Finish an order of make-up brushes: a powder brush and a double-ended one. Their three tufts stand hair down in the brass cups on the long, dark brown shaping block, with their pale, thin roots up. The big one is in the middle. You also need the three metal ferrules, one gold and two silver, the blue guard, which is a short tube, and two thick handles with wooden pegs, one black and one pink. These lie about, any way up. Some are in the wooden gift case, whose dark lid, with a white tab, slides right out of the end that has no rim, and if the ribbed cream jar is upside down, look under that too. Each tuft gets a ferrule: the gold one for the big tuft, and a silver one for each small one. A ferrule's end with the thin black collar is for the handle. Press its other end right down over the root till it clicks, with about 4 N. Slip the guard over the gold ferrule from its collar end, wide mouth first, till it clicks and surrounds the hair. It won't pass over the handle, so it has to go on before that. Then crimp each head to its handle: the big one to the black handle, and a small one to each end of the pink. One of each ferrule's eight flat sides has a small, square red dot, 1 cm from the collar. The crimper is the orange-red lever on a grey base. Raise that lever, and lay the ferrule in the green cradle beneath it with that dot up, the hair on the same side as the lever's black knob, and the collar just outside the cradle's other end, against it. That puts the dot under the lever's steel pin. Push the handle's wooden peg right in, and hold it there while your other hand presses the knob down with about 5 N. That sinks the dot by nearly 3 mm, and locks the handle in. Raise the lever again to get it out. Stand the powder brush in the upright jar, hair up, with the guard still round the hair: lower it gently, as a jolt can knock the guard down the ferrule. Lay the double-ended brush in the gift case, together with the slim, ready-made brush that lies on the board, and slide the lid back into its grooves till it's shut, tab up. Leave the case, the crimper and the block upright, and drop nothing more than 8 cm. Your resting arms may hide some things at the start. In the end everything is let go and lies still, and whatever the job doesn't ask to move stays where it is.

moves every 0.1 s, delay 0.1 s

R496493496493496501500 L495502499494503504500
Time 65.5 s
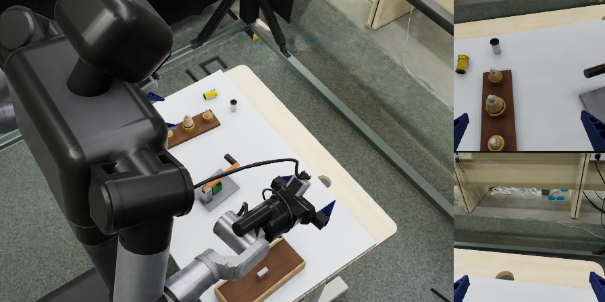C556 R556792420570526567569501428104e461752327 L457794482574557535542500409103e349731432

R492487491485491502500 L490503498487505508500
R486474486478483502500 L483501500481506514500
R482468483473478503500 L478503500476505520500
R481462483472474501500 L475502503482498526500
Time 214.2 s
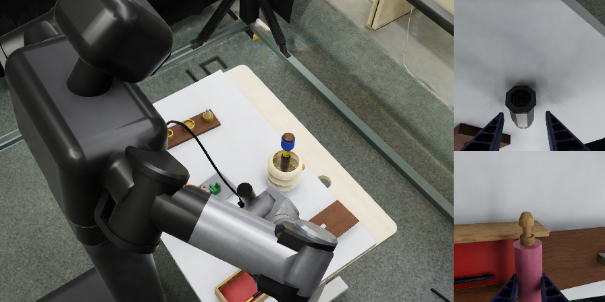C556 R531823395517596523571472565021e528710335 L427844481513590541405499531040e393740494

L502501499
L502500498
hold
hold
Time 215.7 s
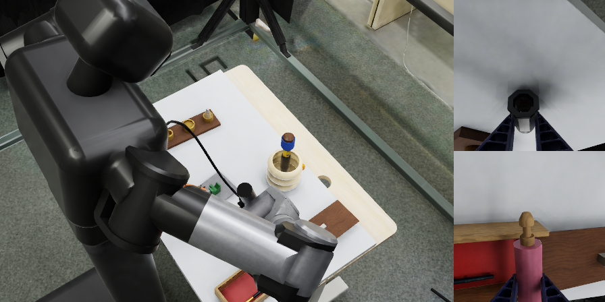C556 R531823395517596523571472565021e528710335 L428842481514590541404502529020e391739495

L498484508496483484490
L498490511494474475490
L494493514492471473490
L495495513489471472490
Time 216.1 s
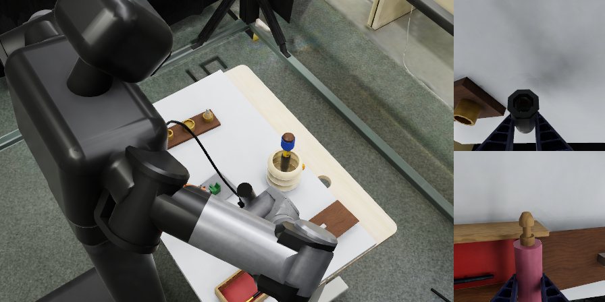C556 R531823395517596523571472565021e528710335 L429837485530586540407535495020e382735496

L494497516488472473490
L494498515486473473490
L494499516484474473490e470487491
L494500516483475473490e473490488
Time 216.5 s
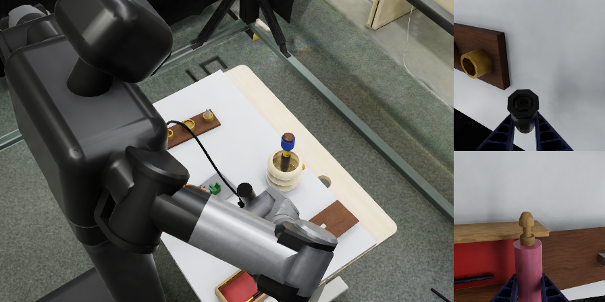C556 R531823395517596523571472565021e528710335 L429835491550578537441563449020e371730494

L492501517481476474490
L493502515481479476490
L493502511488487485490
L494502510488489487490
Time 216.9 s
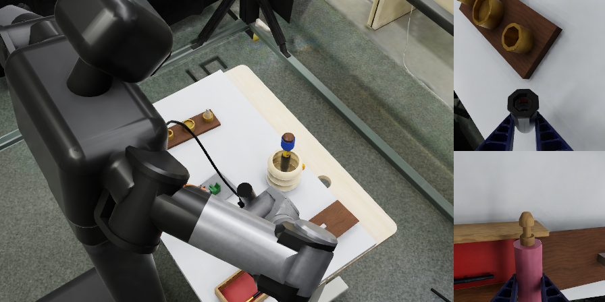C556 R531823395517596523571472565021e528710335 L428835497564568536481559421020e364727491

L498502506488491488490
L496503509488490487490
L497502506489491488490
L495504509487491488490
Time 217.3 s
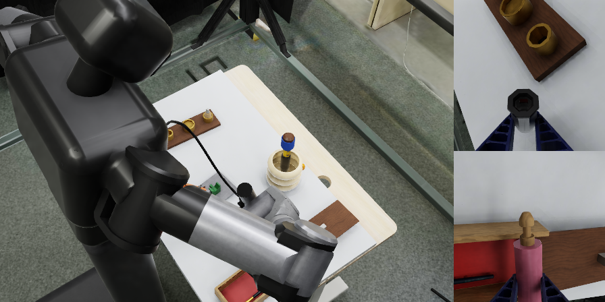C556 R531823395517596523571472565021e528710335 L428835500572561534505543410020e364728490

L497504506487492489490
L496505509486491487490
L498503506487492488490
L496508509486493488490
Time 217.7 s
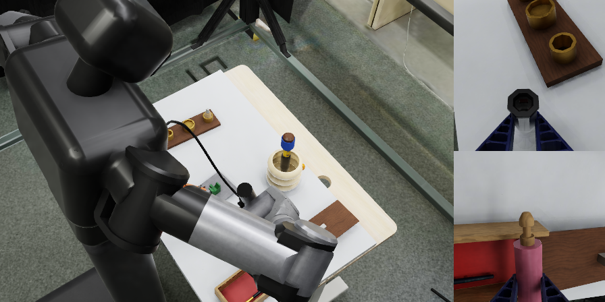C556 R531823395517596523571472565021e528710335 L428837503578554531525520405020e366732488

L499511509481492484490
L497512507490496492490
L497509504
L499505499
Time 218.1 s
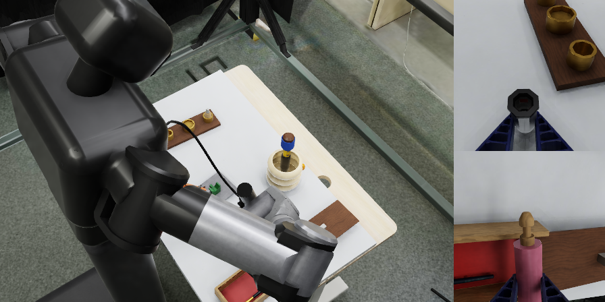C556 R531823395517596523571472565021e528710335 L428840505583548529533500406020e370738486

L500503499
L499502499
hold
hold
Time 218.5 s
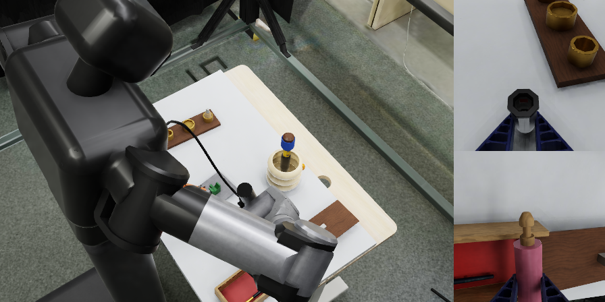C556 R531823395517596523571472565021e528710335 L428841505583548529533500406020e370739485

hold
L499500499500500500518
L499500500500500500518
L489494495500500500514
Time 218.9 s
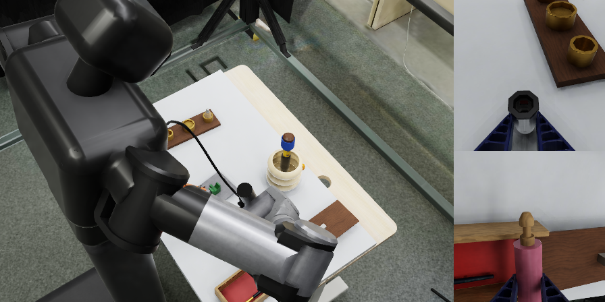C556 R531823395517596523571472565021e528710335 L428841505583548529533500406035e369737485

L478488491499499500500
L482491481492486506500
L494497483492485507500
L507493470486479505500
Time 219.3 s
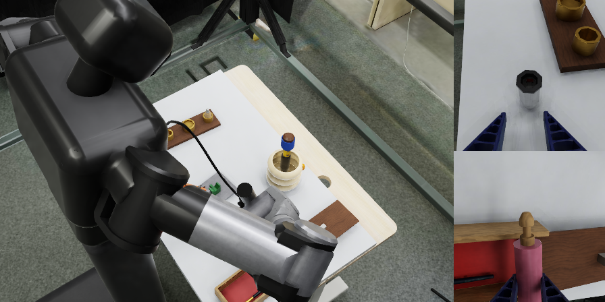C556 R531823395517596523571472565021e528710335 L422838499576554536545496411036e363733485

L503495477485466510500
L510494469483460508500
L513494481487456507500
L512494489489456506500
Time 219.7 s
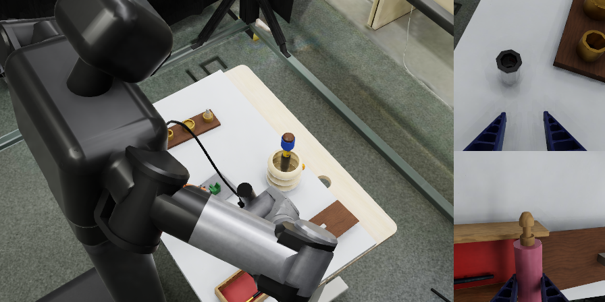C556 R531823395517596523571472565021e528710335 L422837491538573557587493451036e362736478

L512494504495456504500e523538464
L512494515499456504500e536541462
L509496519501462504500
L508496521504469504500
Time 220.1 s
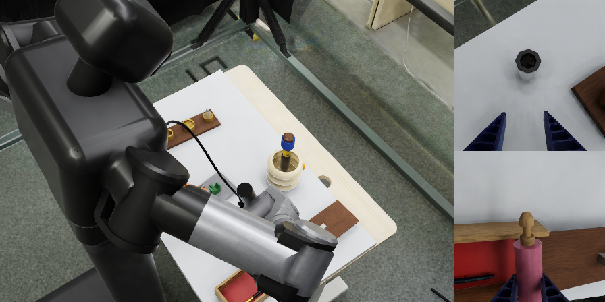C556 R531823395517596523571472565021e528710335 L426835495494576564599498511036e372750465

L504498516504479503500
L504499511502487501500
L500500505501493501500e509505491
L501500502e503503492
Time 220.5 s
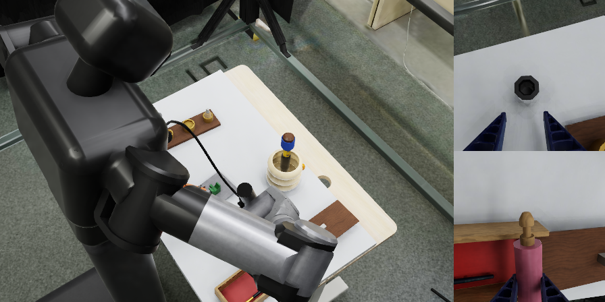C556 R531823395517596523571472565021e528710335 L428834500478573564594500533036e383755461

L498501499
L498501500
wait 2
L498505504500500501506
L496509508500500501506
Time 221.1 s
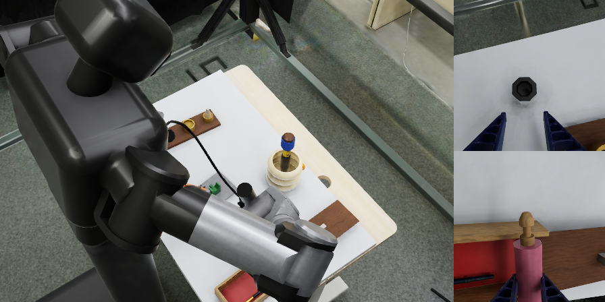C556 R531823395517596523571472565021e528710335 L427836500477573564594500533038e384756460

L496512512
L495514514
L495511513
L497507509
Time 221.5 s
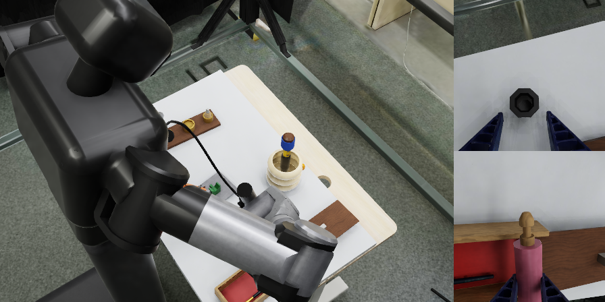C556 R531823395517596523571472565021e528710335 L426841504477573564594501533041e385756461

L499503505
L499500503
hold
hold
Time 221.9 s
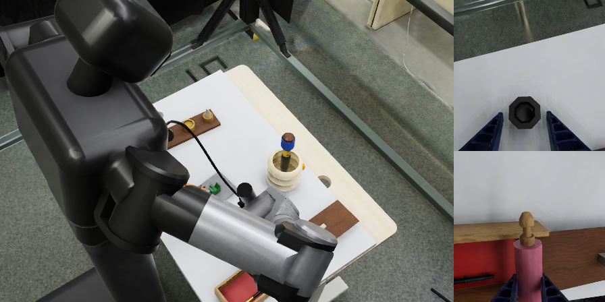C556 R531823395517596523571472565021e528710335 L425841505477573564594501533041e385756462

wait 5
L500500500500500500460
L500500500500500500460
L500500500500500500473
L500500500500500500481
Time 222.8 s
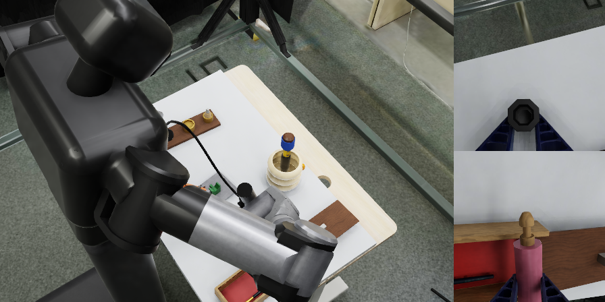C556 R531823395517596523571472565021e528710335 L425841505477573564594501533020e384755462

L500500500500500500481
L500500500500500500481
L503491500500505500490
L506481501499509499490
L516480502499524498490
L526483504499538497490
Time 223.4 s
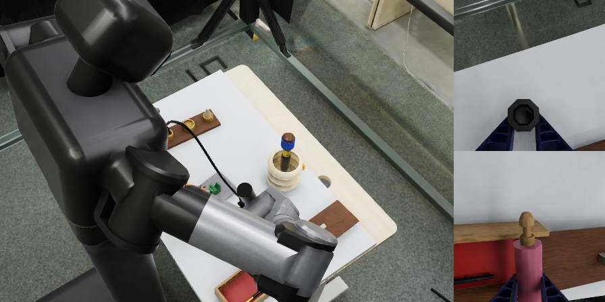C556 R531823395517596523571472565021e528710335 L430836507490574567599499516020e379752467

L531485503498544498490
L534485503498544500490e474468535
L537485504499544501490e484468537
L537486505500544502490
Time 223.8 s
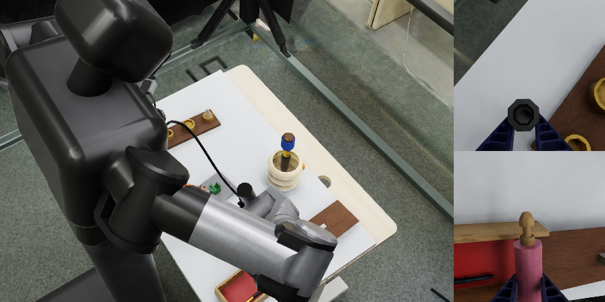C556 R531823395517596523571472565021e528710335 L444830508533576557588498452020e369739482

L540486507502544502490
L542487507502544501490
L540489508503544501490
L538490510504544500490
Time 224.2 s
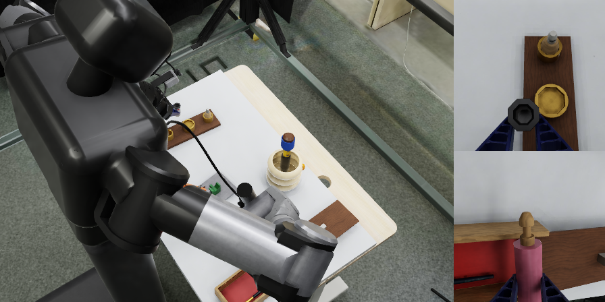C556 R531823395517596523571472565021e528710335 L462824509560576526539501408020e374725499

L533493509503539499490
L527495511502534499490
L524498508501534500490
L523499510501534500490
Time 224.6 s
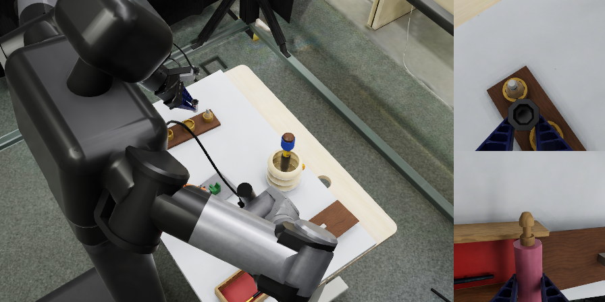C556 R531823395517596523571472565021e528710335 L474822510567574490484501401020e389716510

L519500509500529500490
L514501509500524500490
L509502507499516500490
L507501506500510500490e525507496
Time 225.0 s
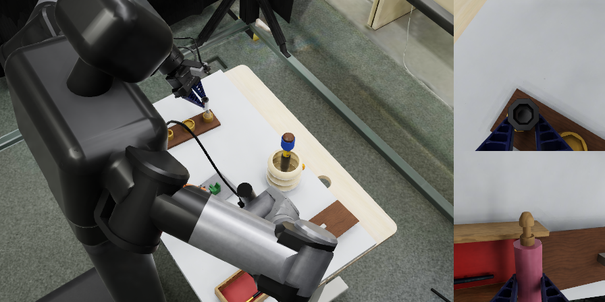C556 R531823395517596523571472565021e528710335 L481822512559573465450499413020e405716511

L502501504501505500490e514501499
L501501502
L499502500
hold
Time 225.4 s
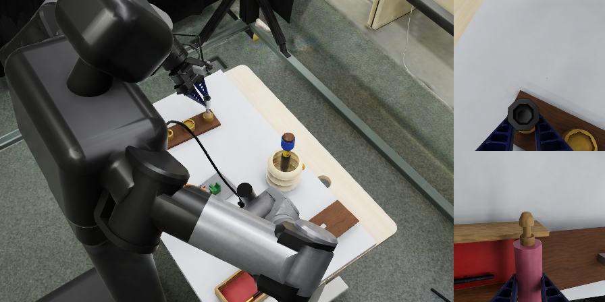C556 R531823395517596523571472565021e528710335 L481822513558573463447500415020e410717511

hold
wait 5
L500502499
L500504499499499501490
L499506500
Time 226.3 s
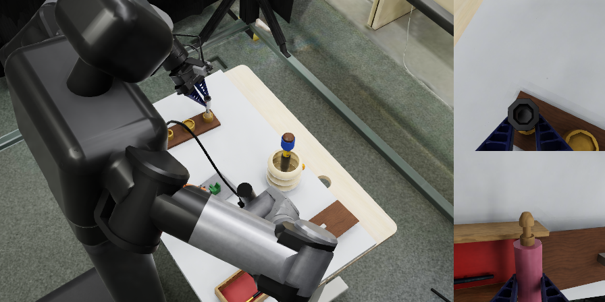C556 R531823395517596523571472565021e528710335 L482823512558573463447499415020e410718510

L499507501
L499507500
L499506500
L499506500
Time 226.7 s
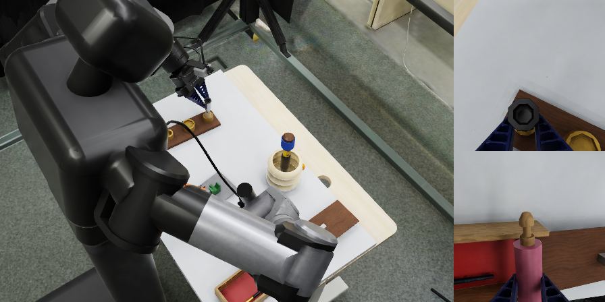C556 R531823395517596523571472565021e528710335 L481825512557573463447499415020e412720509

L499506500
L499506500
L499506501
L500506501
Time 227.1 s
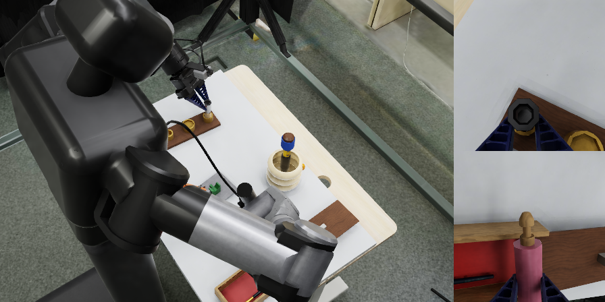C556 R531823395517596523571472565021e528710335 L481827513557573463447499415020e413722508

L499505500
L499505499
L499505500
L499505500
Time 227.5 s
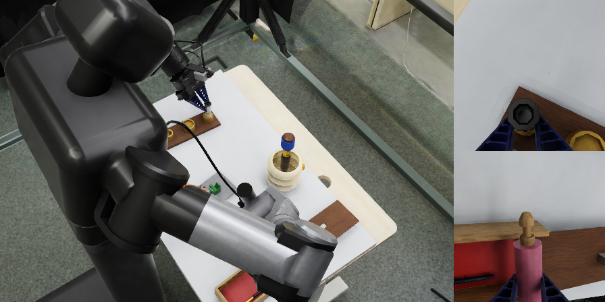C556 R531823395517596523571472565021e528710335 L481829513557573463447499415020e414724506

L499506499
L500500500
L500500500500500500490
hold
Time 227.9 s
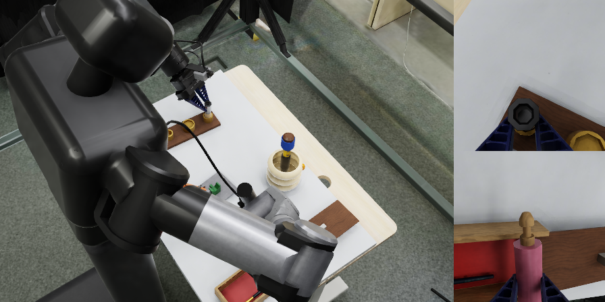C556 R531823395517596523571472565021e528710335 L481829513557573463447499415020e414725506

hold
hold
hold
L500500500500500500521
L499500500500500500521
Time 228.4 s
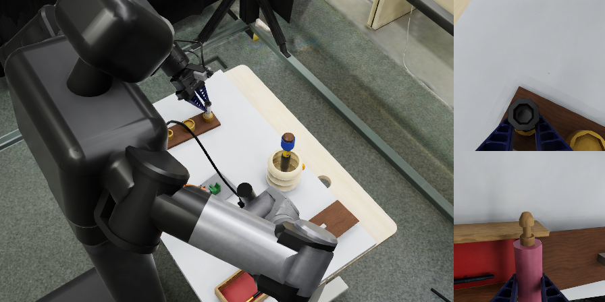C556 R531823395517596523571472565021e528710335 L481829513558573462447499415023e414725506

L499500500500500500517
hold
hold
hold
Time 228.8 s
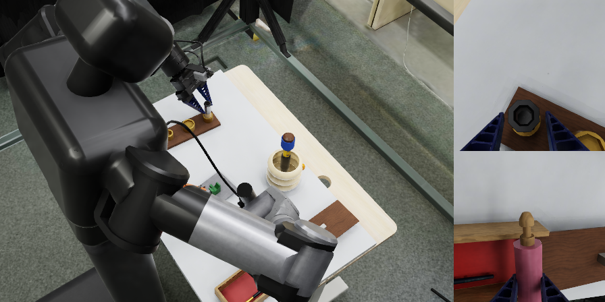C556 R531823395517596523571472565021e528710335 L481829513558573462447499415039e412723507

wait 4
L493491505
L486482510
L489469508502493500500
L495461500503487500500
L499468488503478498500
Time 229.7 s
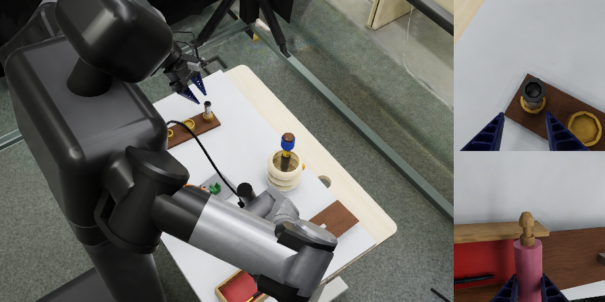C556 R531823395517596523571472565021e528710335 L476818518561574472457502410039e402715511

L502481483504470497500
L501493479503470496500
L501496486501482496500
L500497490502478495500
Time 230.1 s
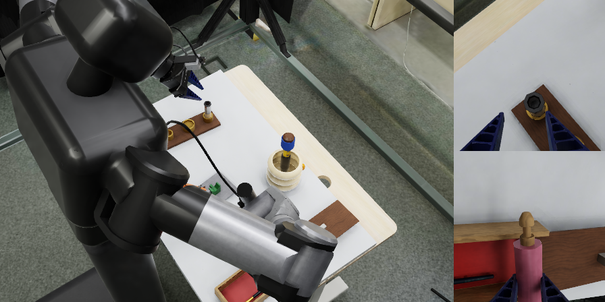C556 R531823395517596523571472565021e528710335 L477813513570572502493509401039e384715507

L501499494506466490500
L500501484505460484500
L496505490505461483500
L496508491505464482500
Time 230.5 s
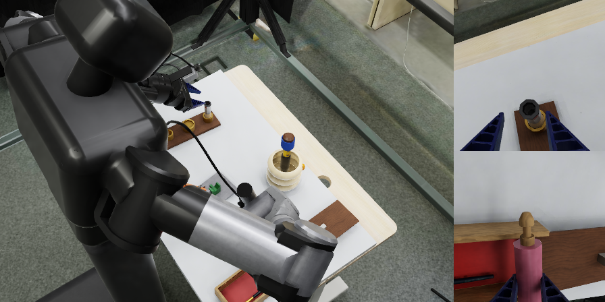C556 R531823395517596523571472565021e528710335 L478813511570555546546515412039e374738484

L495514494505469483500
L495514494502482490500
L495516494503482489500
L498520497506481487500
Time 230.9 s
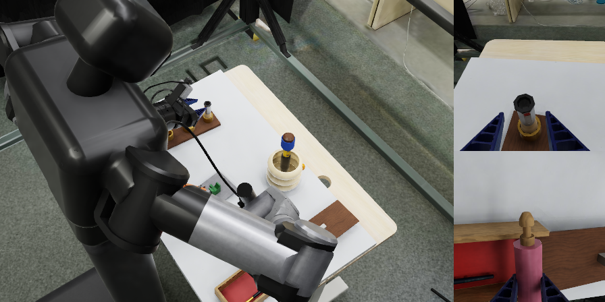C556 R531823395517596523571472565021e528710335 L476816510559536573576506436039e379755456

L500533490504486489500
L500526496502493495500
L502518497
L502507499e508501510
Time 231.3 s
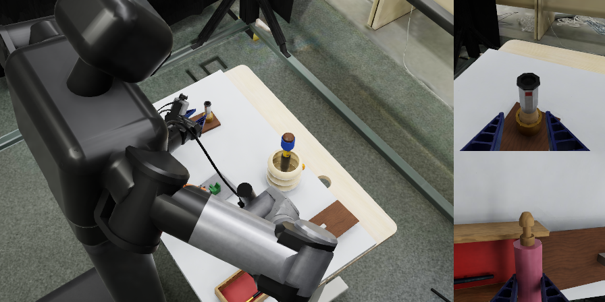C556 R531823395517596523571472565021e528710335 L476826508551528581585500447039e391759449

L503502498e504500508
L503499499
L502500498
L502500498
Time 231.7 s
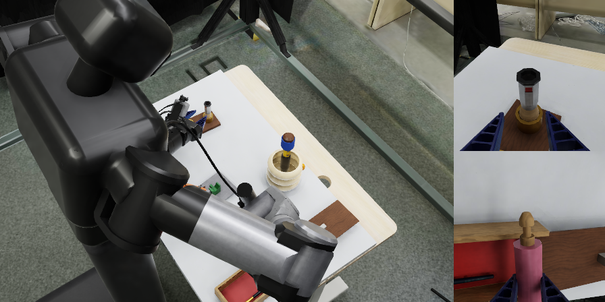C556 R531823395517596523571472565021e528710335 L476827508551528581584500447039e393759452

L502500498
L502500499
L502500499
L502500498
L502500498
L502500499
L502500499
L502500498
L502500498
L502500499
L502500499
L502500498
L502500498
L502500499
L502500499
L502500498
L502500498
L502500499
L502500499
L502500498
L506502503
L509503508
L512504513
L513506515
L510504512e517500515
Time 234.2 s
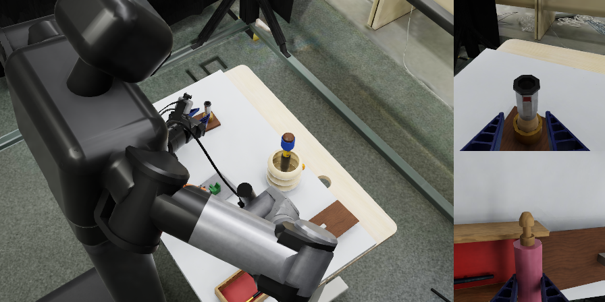C556 R531823395517596523571472565021e528710335 L479828513552528581584500446039e396759454

L507502507e513499514
L506500503
L504500500
hold
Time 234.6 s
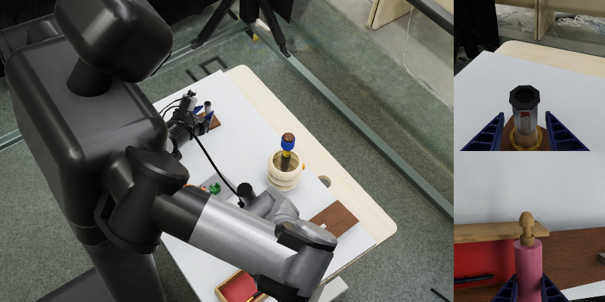C556 R531823395517596523571472565021e528710335 L481829515551528581584500446039e400759457

hold
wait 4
L500500499501500500460
L500500499501500500460
L501500499500500500475
